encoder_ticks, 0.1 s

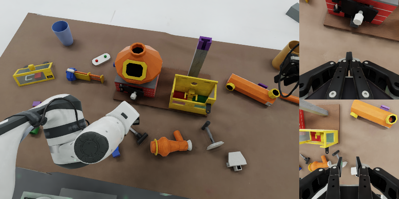R joints 5 -13 -3 -114 14 105 -1, 510 -322 301, 8 25 -96, 2 -97 -25, 31. L joints 6 -22 -48 -159 29 170 -79, 400 140 67, 55 0 -83, 16 -98 11, 2. Camera 140 4 763, 45 8 -89, 19 -98 1
2106,1898,2014,756,2205,3245,2041,31,2112,1795,1502,237,2373,3984,1153,2

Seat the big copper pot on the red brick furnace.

2106,1898,2014,756,2205,3245,2041,31,2307,1753,1322,263,2493,4041,1121,2
